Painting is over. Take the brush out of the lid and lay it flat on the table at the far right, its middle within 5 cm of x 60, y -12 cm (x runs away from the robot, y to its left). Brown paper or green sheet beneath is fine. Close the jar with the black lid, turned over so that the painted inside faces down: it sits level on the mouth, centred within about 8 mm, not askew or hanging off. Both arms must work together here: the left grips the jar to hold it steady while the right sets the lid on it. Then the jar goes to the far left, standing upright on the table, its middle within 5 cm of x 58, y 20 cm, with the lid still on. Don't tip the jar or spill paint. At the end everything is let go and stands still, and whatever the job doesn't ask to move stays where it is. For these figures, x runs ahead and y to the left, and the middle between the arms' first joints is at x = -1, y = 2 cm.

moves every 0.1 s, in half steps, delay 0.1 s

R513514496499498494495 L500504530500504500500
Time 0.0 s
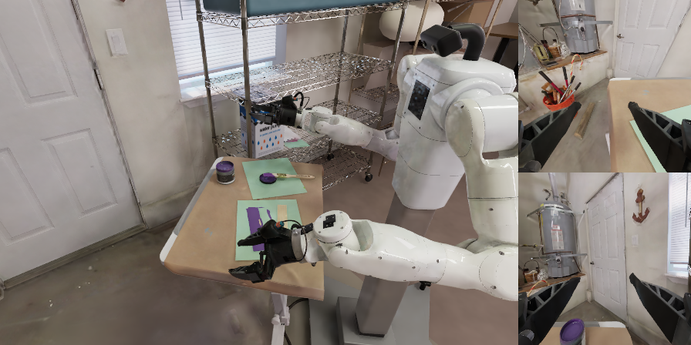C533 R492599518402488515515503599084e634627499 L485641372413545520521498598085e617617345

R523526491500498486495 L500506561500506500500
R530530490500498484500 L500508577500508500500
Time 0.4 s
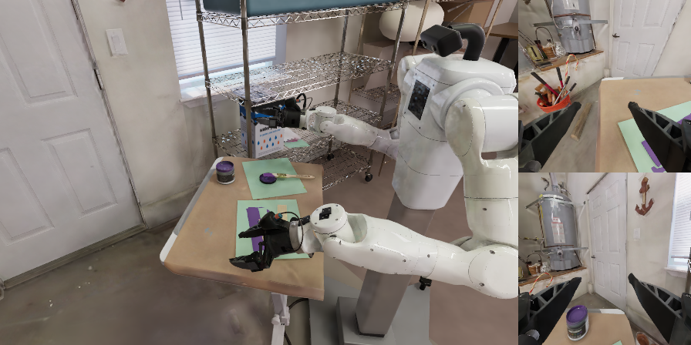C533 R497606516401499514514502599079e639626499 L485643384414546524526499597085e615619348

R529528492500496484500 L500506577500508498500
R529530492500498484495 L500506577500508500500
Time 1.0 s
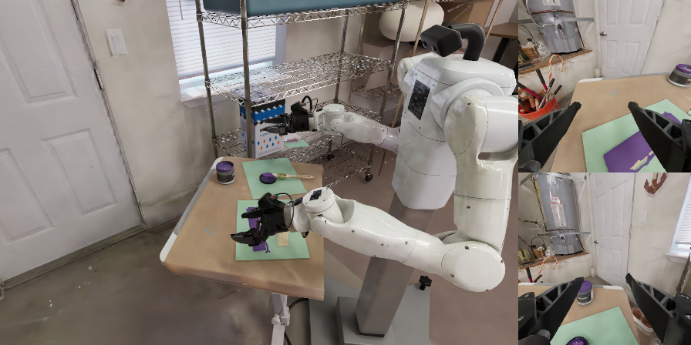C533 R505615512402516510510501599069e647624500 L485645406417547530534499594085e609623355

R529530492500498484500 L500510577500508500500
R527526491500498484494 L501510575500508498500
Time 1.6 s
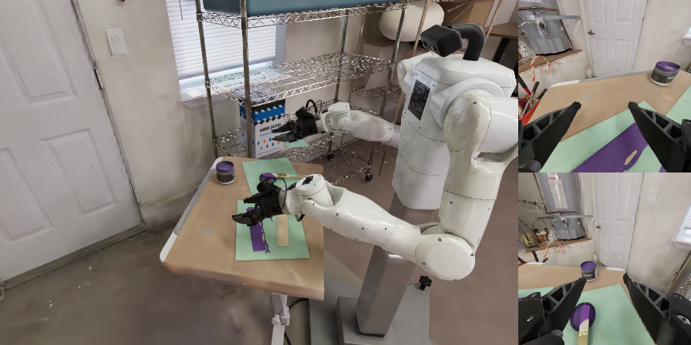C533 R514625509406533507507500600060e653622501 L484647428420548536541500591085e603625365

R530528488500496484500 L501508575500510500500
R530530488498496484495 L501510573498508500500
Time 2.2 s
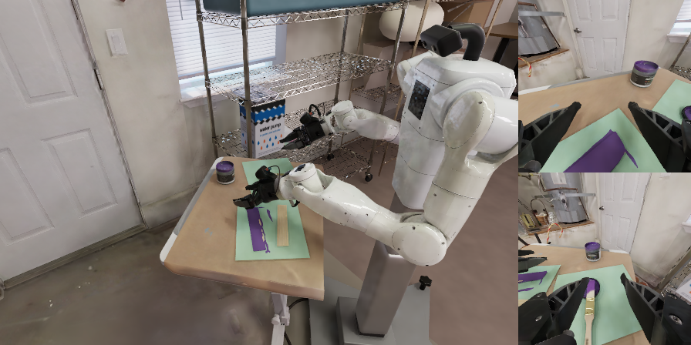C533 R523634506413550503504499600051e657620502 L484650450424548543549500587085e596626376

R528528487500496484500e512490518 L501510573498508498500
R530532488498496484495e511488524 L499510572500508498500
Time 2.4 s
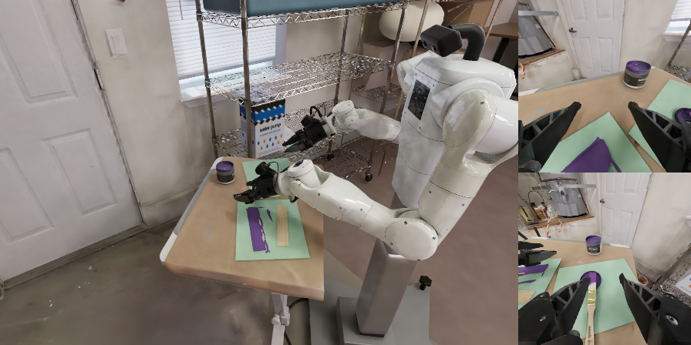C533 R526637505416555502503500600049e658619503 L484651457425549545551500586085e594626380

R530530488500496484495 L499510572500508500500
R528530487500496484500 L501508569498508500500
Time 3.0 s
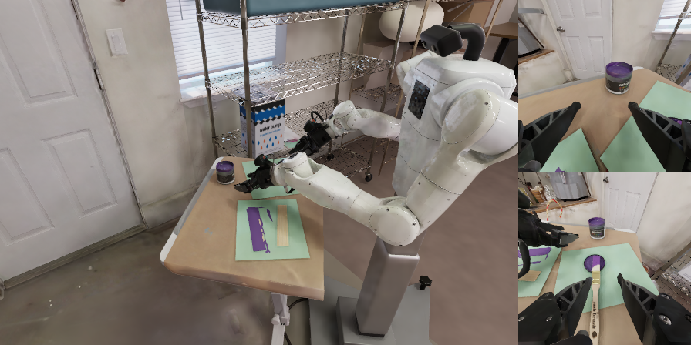C533 R532644502424565500500501600039e660618506 L484652473428549549556500583085e588624388

R513510494501498492500 L500504528498504500500
R509508495 L501502524
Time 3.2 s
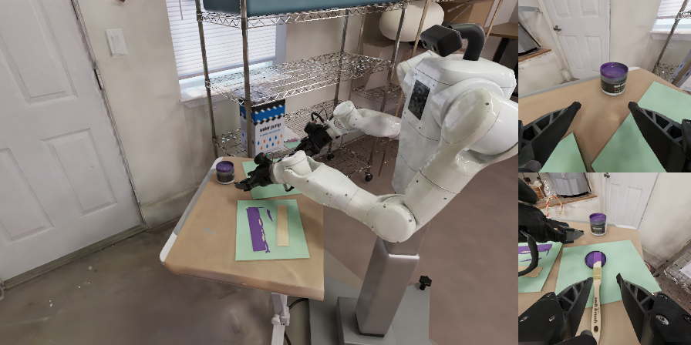C533 R533645502426567500500500600039e660617508 L484653476429550550557500582085e587624390

R507508495501498496500 L499502520
R506508497e501492520 L500502518
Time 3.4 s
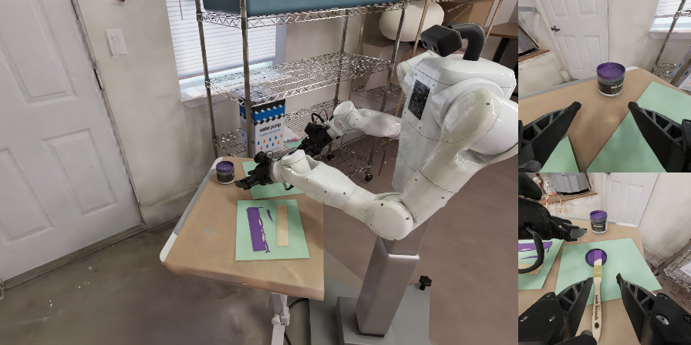C533 R534646501426568499499500600039e660617509 L484653478429550550558500582085e587623392

R506506497501500496500e501490524 L500504516500502500500
R508508497 L502504516
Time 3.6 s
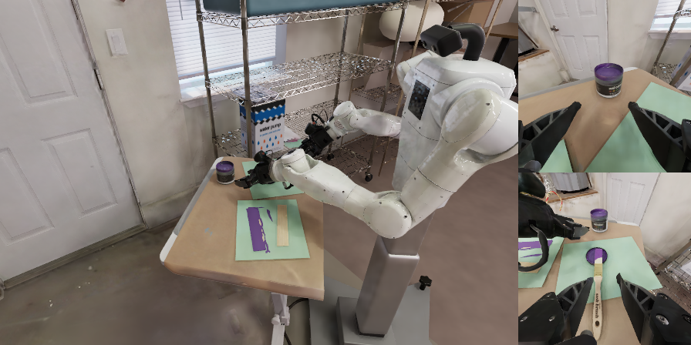C533 R534647501427568500499500600039e660616510 L484653479429550550558500581085e586623393

R507506495501498496500 L500502514
R504504499 L501500510
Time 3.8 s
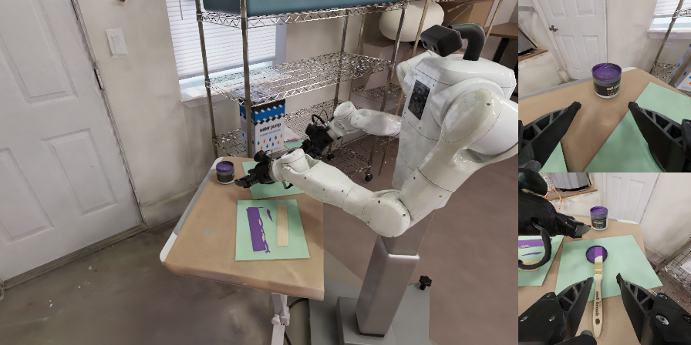C533 R535648501428569499499500600039e660616511 L484653480430550551559500581085e586623393

Re498496512
hold
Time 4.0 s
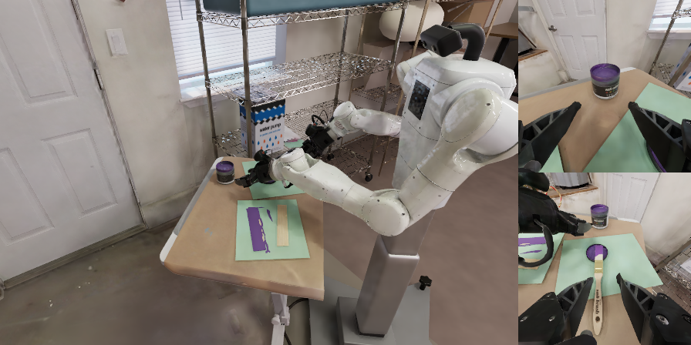C533 R535648501428570499499500600039e660615512 L484653481430550551559500581085e586623394

hold
hold
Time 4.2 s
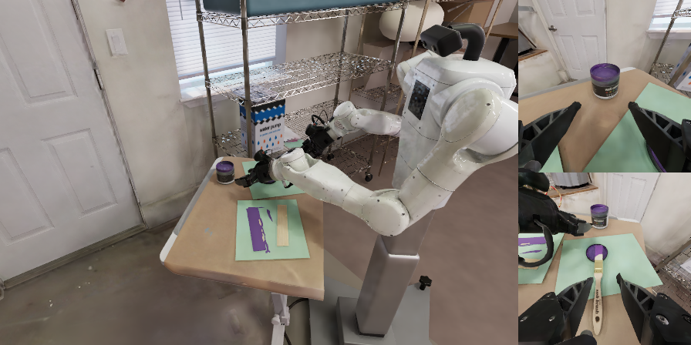C533 R535648501428570499499500600039e660615512 L484653481430550551559500581085e586623394

hold
R493520489 L478510515
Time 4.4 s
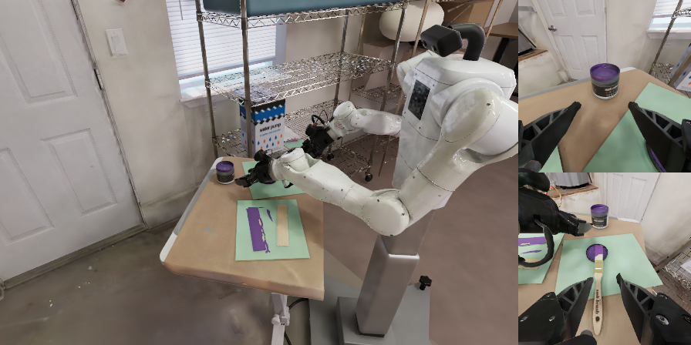C533 R535648501428570499499500600039e660615512 L484653481430550551559500581085e585622394

R486540480498498502500 L454522532
R488544480 L456522529
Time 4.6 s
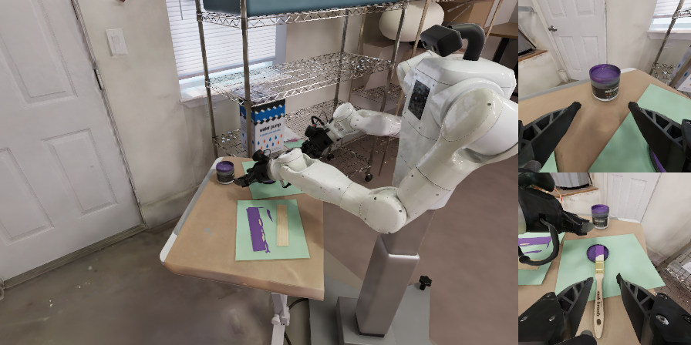C533 R534651499428569498498501600039e659615512 L480655484429549551559500581085e583620397

R495538489e491492525 L458514527
R497532494e492490529 L458508529
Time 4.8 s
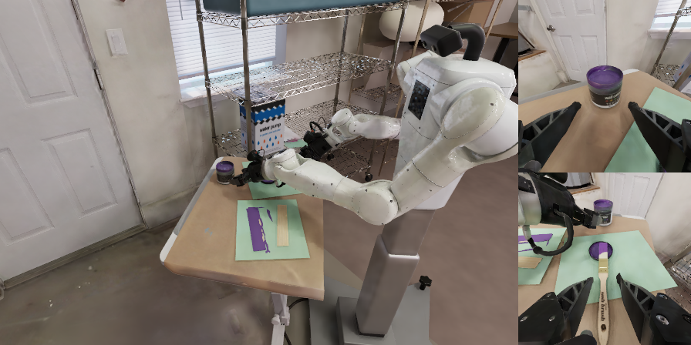C533 R533654497427569498498501600039e659615514 L476657487430550551559500581085e578617402

R499532496 L460500529
R498524498500498498500 L470504516
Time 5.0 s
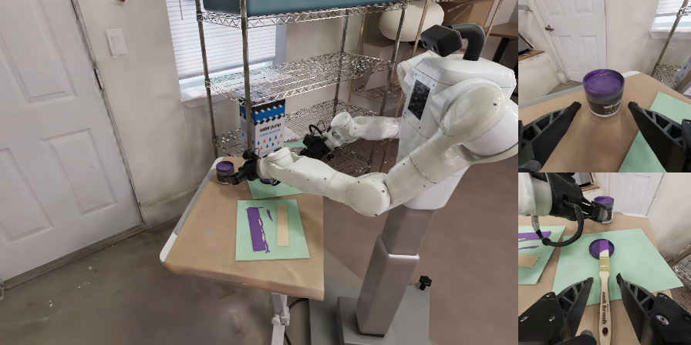C533 R533658497428569497498501600039e658614516 L472656490430550551559500581085e575614405

R500520502 L474504513
R500516502 L478502511
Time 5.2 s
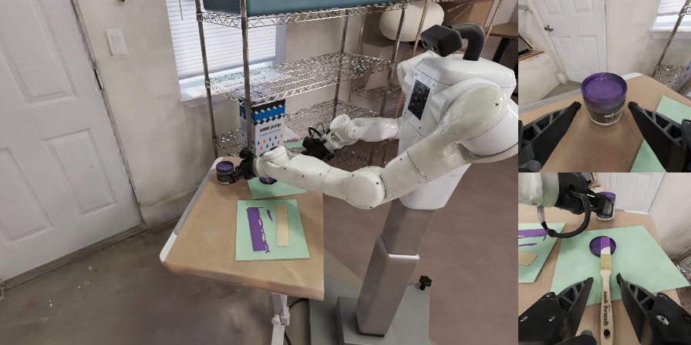C533 R533659497428569497497501600039e658614516 L469657492430550551559501581085e573611408

R502516500 L481500510
R500514502e495490522 L485502508
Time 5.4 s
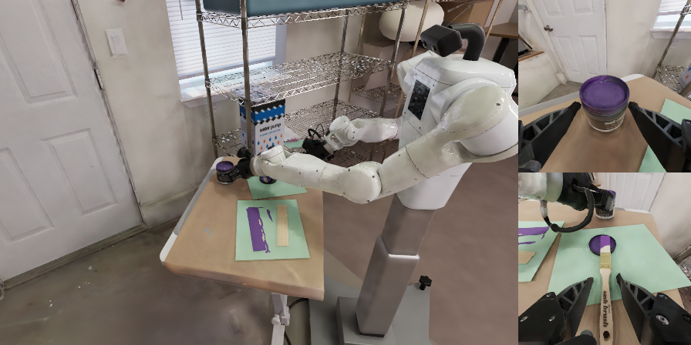C533 R533661497428569497497501600039e657614517 L467657493430550551559501581085e571608410

R502514502e493488525 L487502508
R502512502 L489502509
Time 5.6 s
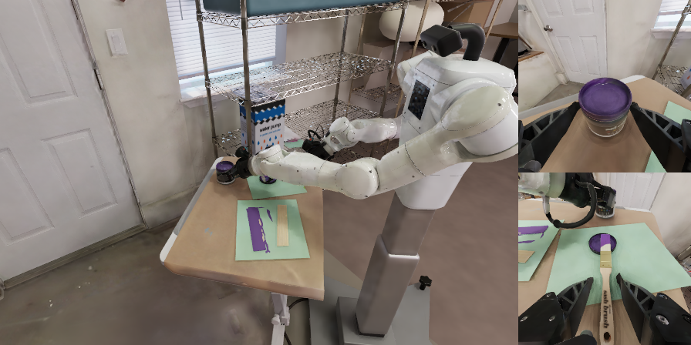C533 R533662497428569497497501600039e657613518 L466657494430550551559501581085e569606412

R502512500 L487500506
R500510502 L489502507
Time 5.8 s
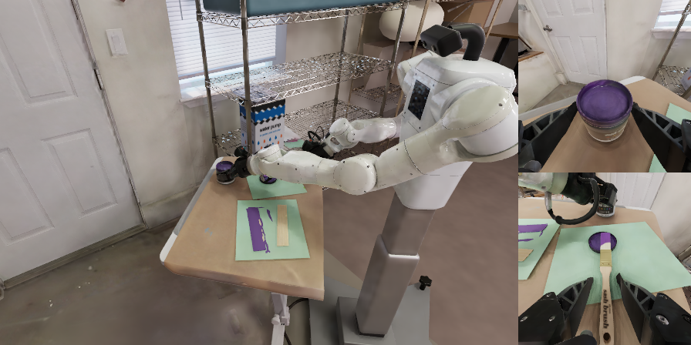C533 R533663497428569497497501600039e657613519 L465657495430550551559501581085e568604414

R500506502502500500462 L494502503500502498469
R500502502502500500462 L498502500500502498469
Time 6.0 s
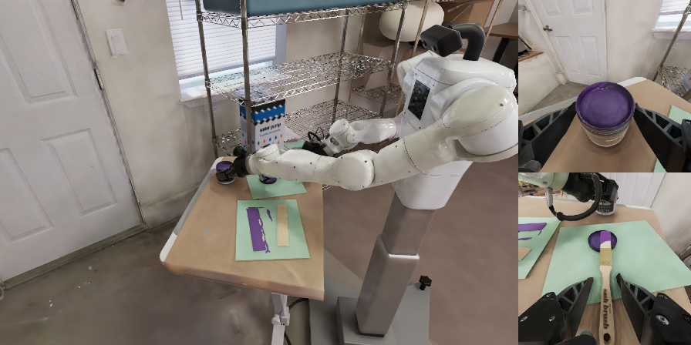C533 R533664497428569497497501600025e657613519 L464657496430550551559501580074e567603415

R500502502500500500476 L498502498500500500481
R500502502500500500489 L498502498500498500482
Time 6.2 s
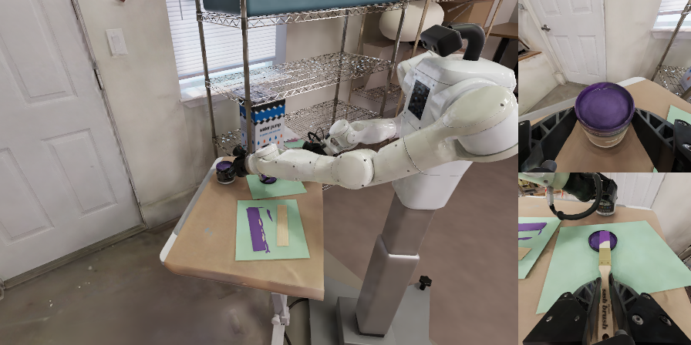C533 R533664497428569497497500600013e657613519 L464657496430550551560501580073e567602415

R502502502500500500489 L500502498500498500482
R502502502500500500489
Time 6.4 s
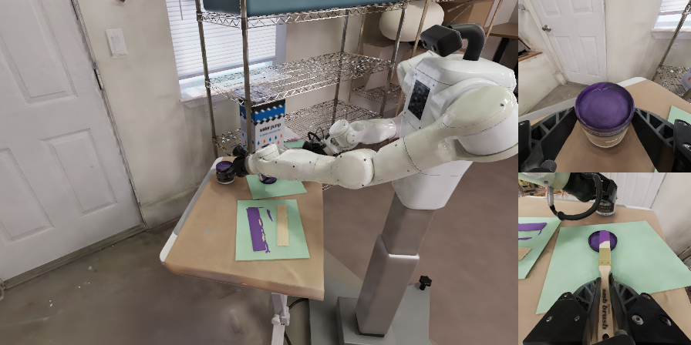C533 R533664497428569497497500600013e657613519 L464657496430550551559501581073e567602415

hold
hold
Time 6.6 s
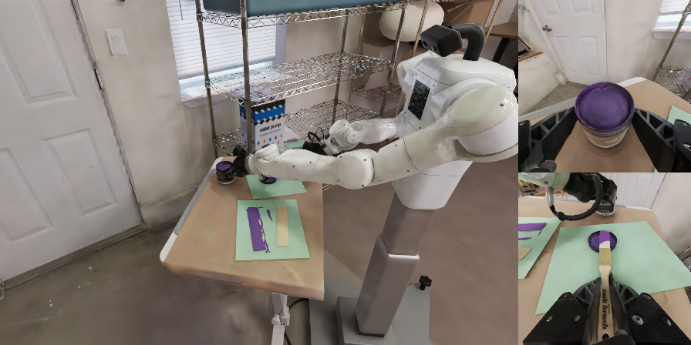C533 R533664497428569497497501600013e656613520 L464657496430550551559501581073e567603414

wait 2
R484476502 L502492488
R467450502 L503482478
R468450500 L500480484
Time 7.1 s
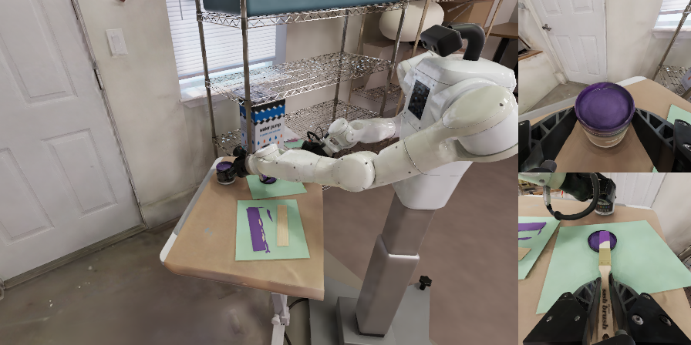C533 R531661497429571497496500600013e654614519 L465657493430551550559501581073e568605412

R453466504500492502490e451498534 L501480480
R438480510500484498490e428488555 L500482468
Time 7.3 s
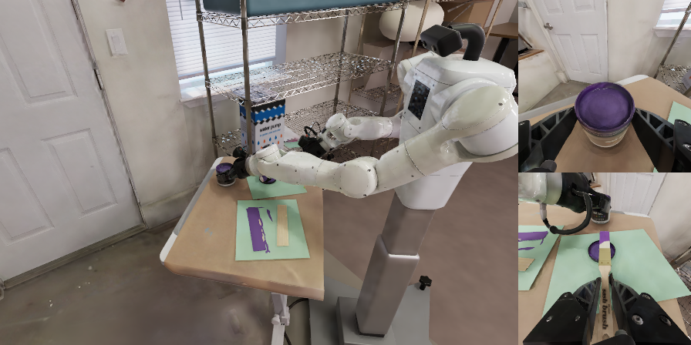C533 R527658497429570495494502600013e649614522 L465656491430551550559500581073e569608409

R433480518504486501490 L499486464
R434490512502486500490 L502484468
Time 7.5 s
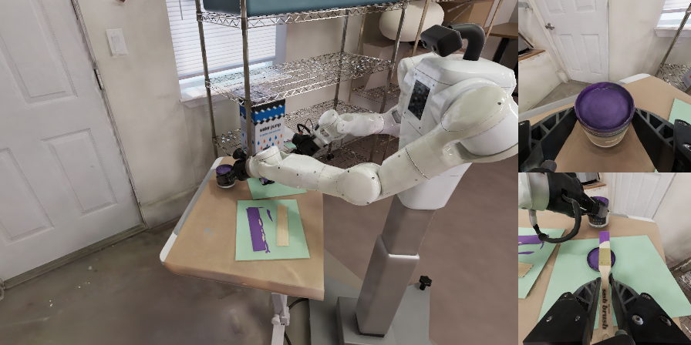C533 R520656499429570492489500599013e643613526 L465656486430551550558501581073e570610405

R431496507500482498490 L502482468
R424496514502480498490e413464551 L499486460
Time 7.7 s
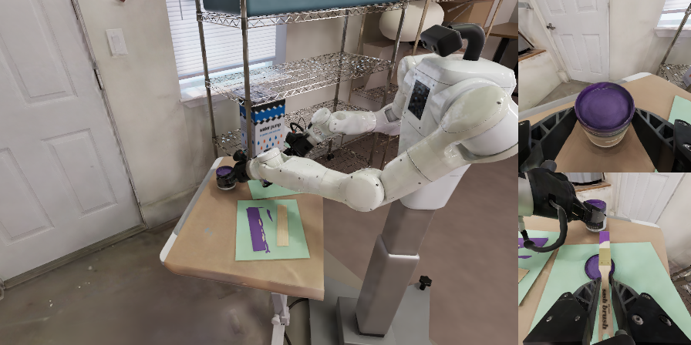C533 R514656499431571487483501598013e635612530 L466656482430551550559501581073e572612401

R452498510502488498490e442466541 L499486478
R453498508502488498490 L500488484
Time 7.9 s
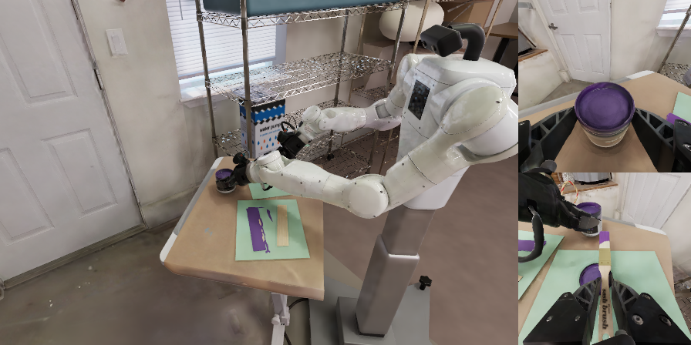C533 R508655501432572485478500598013e629609534 L466656478430551550558501581073e573614399

R438500494500482498490 L502490484
R421494504504482501490 L499496474
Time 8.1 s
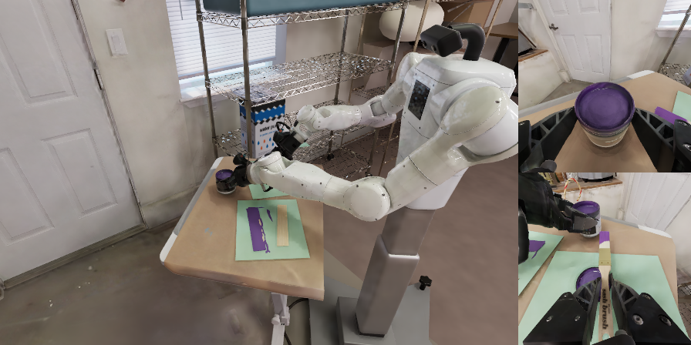C533 R502656500434572480472501596013e622607536 L466656476430551550559501581073e573615397

R451496502502490500490 L498492486
R452498494502490498490 L499494494
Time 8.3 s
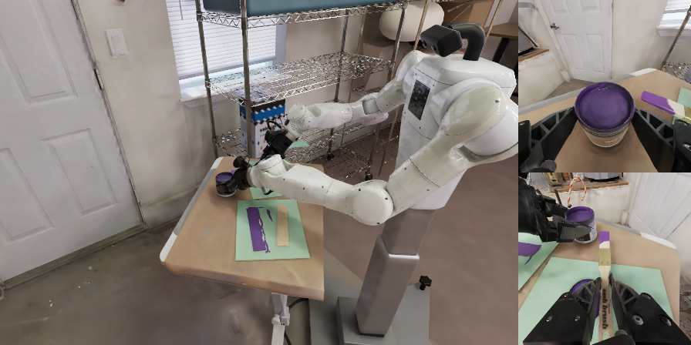C533 R497656501435573478468500595013e616605536 L466657474430551550559501581073e574616395

R438502484500484498490e425472501 L499500496
R423496486502482500490e414466497 L499504494
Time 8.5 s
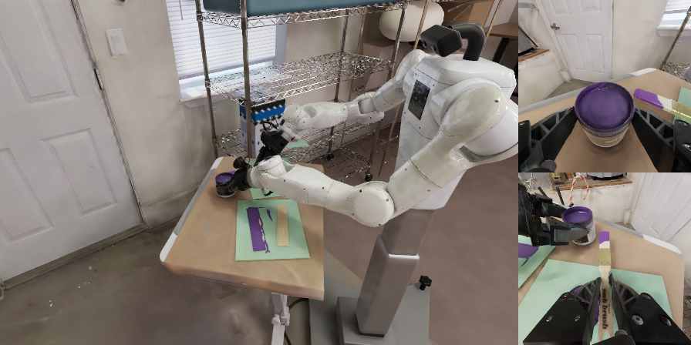C533 R491656499437573474462501593013e609603536 L466657473430550551559501581073e574616394

R454498496502488498490 L499504494
R465506493502492498490 L499504496
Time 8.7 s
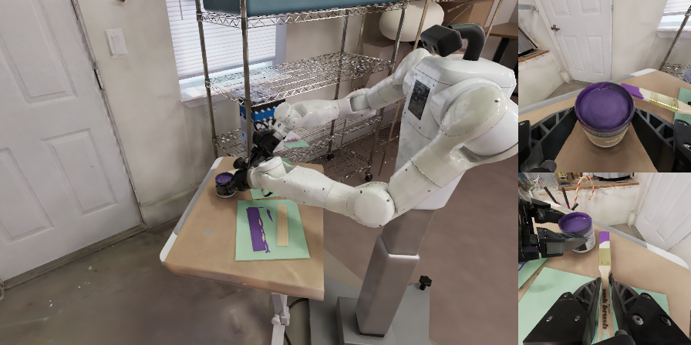C533 R486656499439574471458501591013e603600536 L466656473430549551559500581073e574616394

R463514491502492500490 L499504496
R463514487500492500490 L499504496
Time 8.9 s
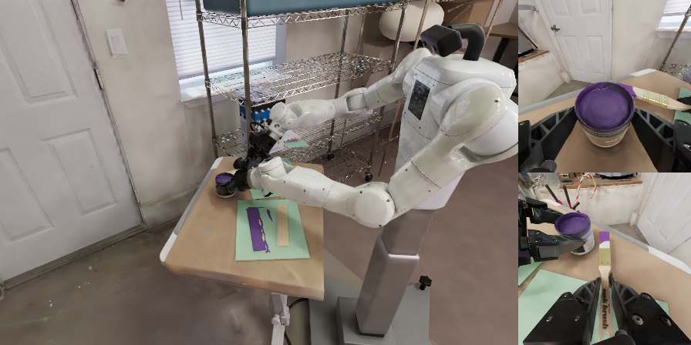C533 R482658498440574470455500590013e599600534 L466656473430549551559500581073e574616394

R475510493 L499504496
R483512494 L499504496
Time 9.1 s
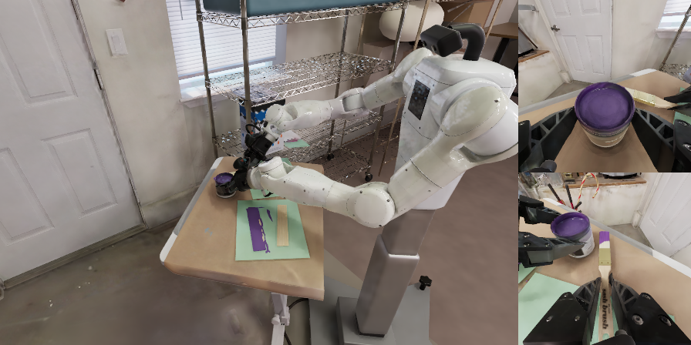C533 R480659497441575469454501589013e596599532 L466656473430549551559500581073e574616394

R487514492 L501504496
R491514493 L501504496
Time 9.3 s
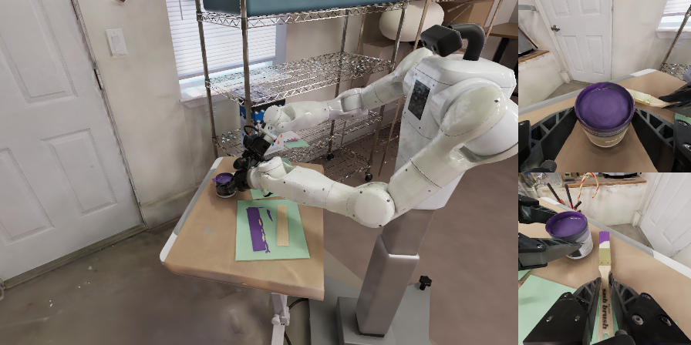C533 R479661497441575469454501589013e595600531 L466656473430549551559500581073e574616394

R491510495 L500504498
R491508493
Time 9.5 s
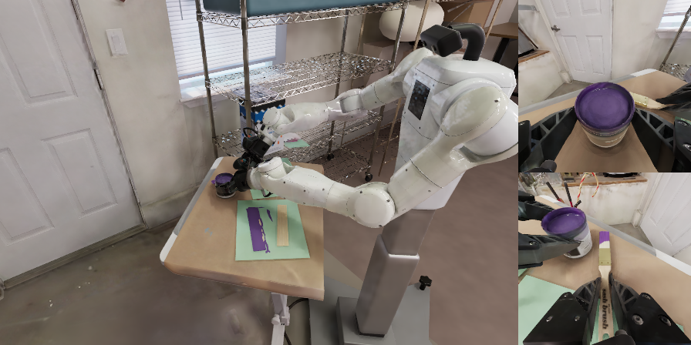C533 R478663497441575469454501589013e594600530 L466657473430549551559500581073e574616394

R493508493
R493508493
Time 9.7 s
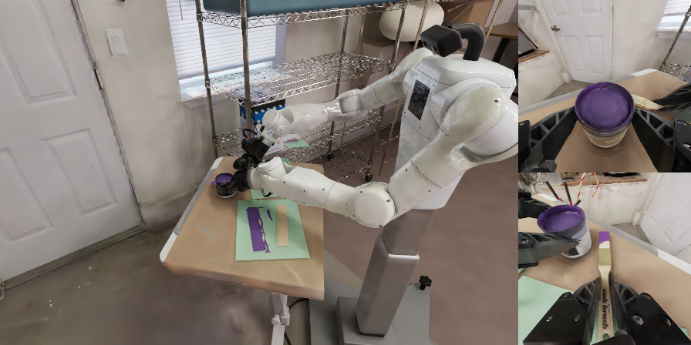C533 R478664496441575469454501589013e594600530 L466657473430549551559500581073e574616394

R493506495
R495500495
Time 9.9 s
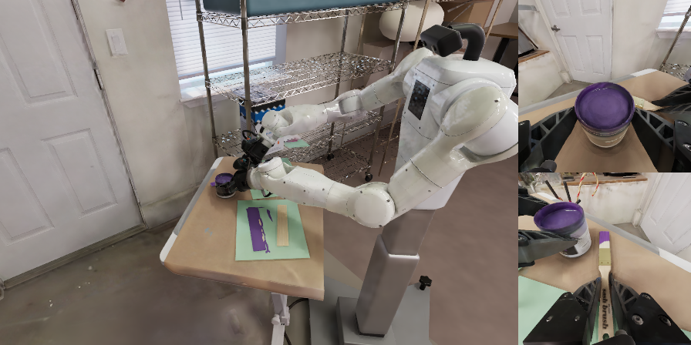C533 R477665496441575469454501589013e593600529 L466657473430549551559500581073e574616394

R497496496
R499496496
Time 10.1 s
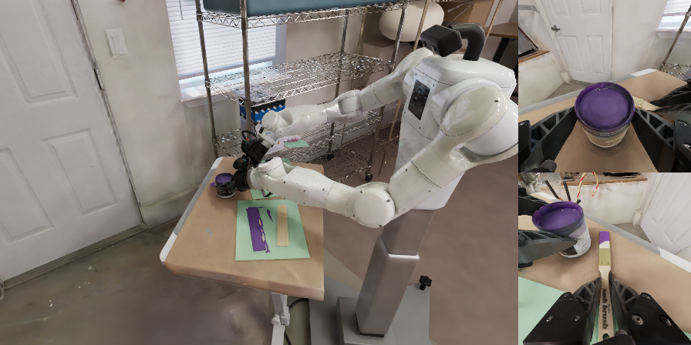C533 R477665496441575469454501589013e593600529 L466657473430549551559500581073e574616394

R499496496
R499496496
R499496496
R498496498
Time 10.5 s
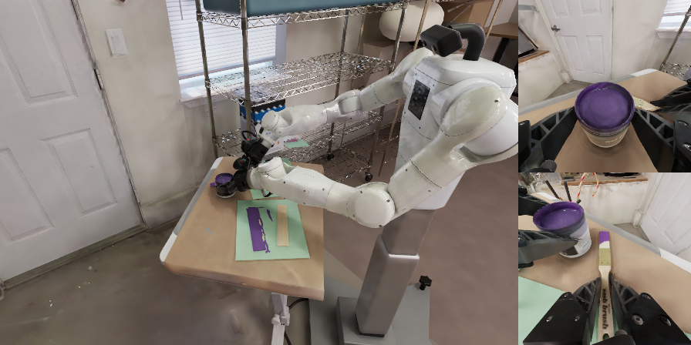C533 R477665496441574469454501589013e593600529 L466657473430549551559500581073e574616394

hold
hold
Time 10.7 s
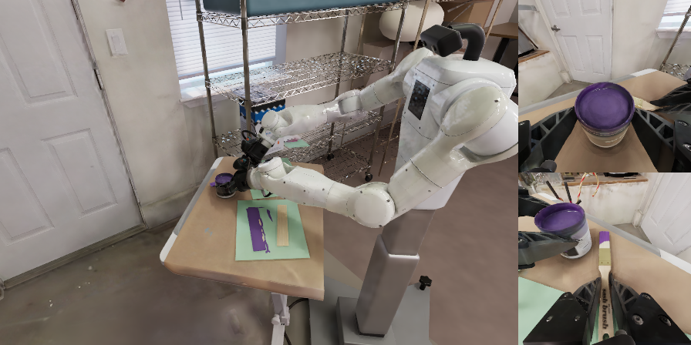C533 R477665496441574469454501589013e593600529 L466657473430549551559500581073e574616394

hold
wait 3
R500500500500500500517 L500502498500500500514
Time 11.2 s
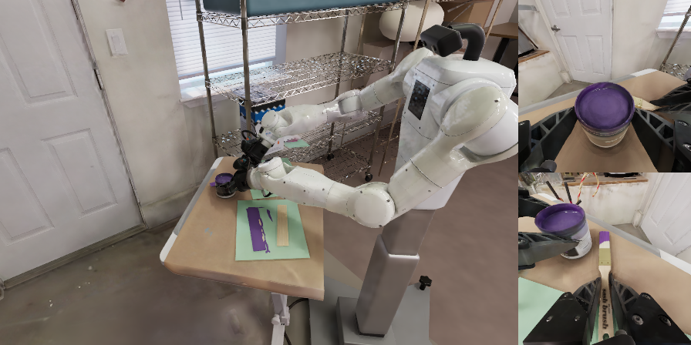C533 R477664496441574469454501589013e593600529 L466657473430549551559500581073e574616394

R500500500500500500517 L500502498500500500512
R506474503498498504515 L524492483497500496510
